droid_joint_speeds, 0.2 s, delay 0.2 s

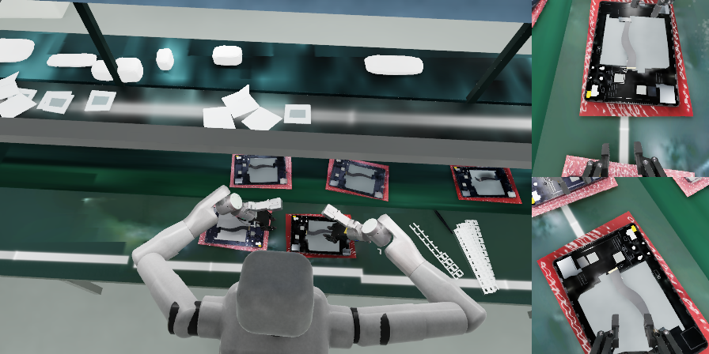R joints 37 76 -57 -115 44 38 29, 374 -218 88, 30 46 -84, 88 -48 5, 30. L joints -52 41 66 -95 -28 38 -48, 407 10 69, 5 -65 -76, -100 -8 0, 30. Camera -88 35 1317, 50 1 -87, 5 -100 2

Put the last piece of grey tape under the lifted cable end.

[-0.18, 0.29, 0.02, -0.15, 0.36, -0.16, -0.41, 0.56, -0.03, 0.07, 0.03, -0.03, 0.03, -0.01, -0.06, 0.56]
